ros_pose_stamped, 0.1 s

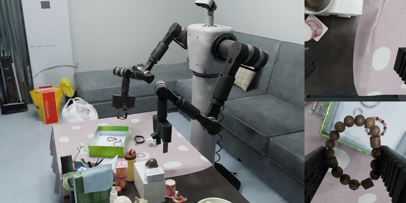R 546 -109 143, 18 11 -98, 98 4 18, 48. L 483 432 191, -1 -2 -100, 2 -100 2, 80. Camera 984 1680 916, -32 -88 -34, -94 34 0
right_pose: {position: {x: 0.5460, y: -0.1093, z: 0.1431}, orientation: {x: 0.685, y: 0.721, z: 0.102, w: 0.026}}
right_gripper: {position: 0.0483}
left_pose: {position: {x: 0.4831, y: 0.4319, z: 0.1911}, orientation: {x: 1.000, y: 0.011, z: -0.004, w: 0.008}}
left_gripper: {position: 0.0800}

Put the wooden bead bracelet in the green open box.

right_pose: {position: {x: 0.5492, y: -0.1071, z: 0.1408}, orientation: {x: 0.685, y: 0.722, z: 0.100, w: 0.024}}
right_gripper: {position: 0.0330}
left_pose: {position: {x: 0.4831, y: 0.4319, z: 0.1911}, orientation: {x: 1.000, y: 0.012, z: -0.004, w: 0.008}}
